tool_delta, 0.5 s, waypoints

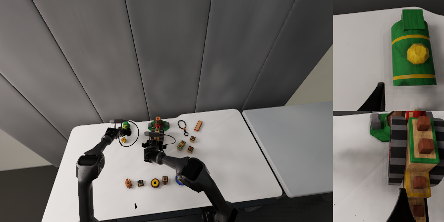R -91 890 504, 6 71 71, 100 1 -9, 45. L -330 946 623, -1 81 58, 100 -1 3, 77. Camera 1007, -2 76 65, 100 3 0

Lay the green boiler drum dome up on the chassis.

R500500500500500500501 L506498506500503503501
